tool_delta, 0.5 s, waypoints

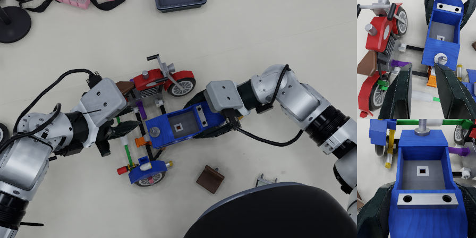R 29 621 223, -83 50 -25, -32 -6 95, 54. L -82 565 209, 66 65 39, 51 0 -86, 24. Camera 684, 0 94 34, 100 0 0

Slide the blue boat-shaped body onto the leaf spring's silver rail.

R510500518500500500488 L500500500500500500499
